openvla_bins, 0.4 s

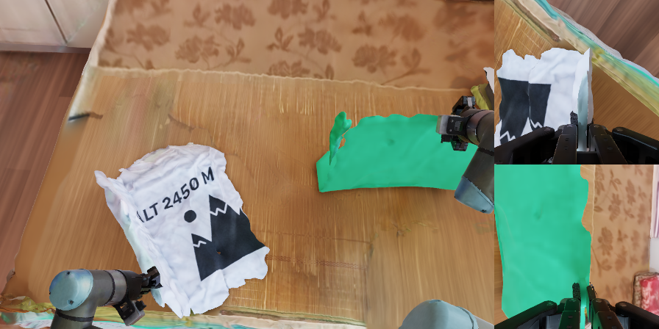R 508 -110 1047, 5 -20 98, 6 -98 -20, 9. L -240 315 1088, 34 24 91, -76 64 12, 10. Camera 1257, 0 -50 -86

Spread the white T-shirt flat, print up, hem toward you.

127 144 118 128 128 128 0 117 129 130 128 133 133 0
